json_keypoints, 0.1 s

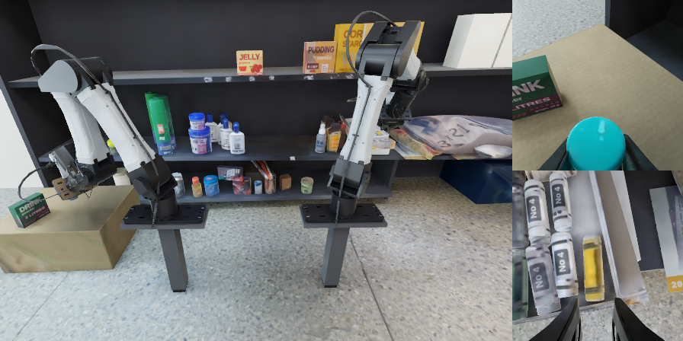R 369 -486 133, 59 -9 -80, -12 -99 3, 23. L 173 596 -2, 49 73 -48, 83 -56 0, 30. Camera -556 -1 439, 89 -1 -46, -1 -100 0
{"right": {"points": [297.6, -474.5, 229.5, 371.1, -464.6, 132.7, 365.9, -507.0, 133.9]}, "left": {"points": [113.7, 509.0, 55.2, 193.4, 582.2, -2.2, 152.5, 610.1, -2.1]}}

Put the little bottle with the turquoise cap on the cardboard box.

{"right": {"points": [297.6, -474.5, 229.7, 371.2, -464.9, 133.0, 366.1, -506.7, 134.1]}, "left": {"points": [94.2, 530.8, 36.4, 174.2, 604.7, -18.2, 139.4, 629.6, -18.7]}}
